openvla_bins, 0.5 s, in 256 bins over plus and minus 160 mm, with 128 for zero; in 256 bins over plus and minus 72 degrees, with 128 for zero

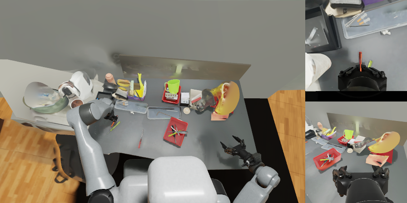R 461 235 1200, -35 -44 83, 91 -38 18, 89. L -285 145 1431, 1 39 92, 92 37 -16, 7. Camera 1386, 1 -40 -92

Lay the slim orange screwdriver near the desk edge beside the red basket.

128 128 128 128 128 128 255 165 130 82 126 139 155 0
